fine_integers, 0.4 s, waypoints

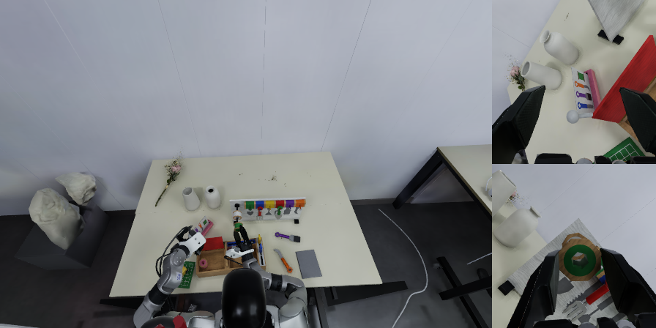R 348 28 176, 92 30 25, 0 -63 77, 37. L 318 196 208, 80 -26 -54, -58 -57 -58, 75. Camera -54 -19 1076, 65 0 -76, -4 -100 -3
34789,2802,17595,13719,9742,20639,3714,31837,19570,20842,-22236,13281,-13737,7548

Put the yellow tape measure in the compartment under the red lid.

35469,3252,17892,13687,9780,20841,0,29702,23376,18855,-24714,12669,-13095,7634
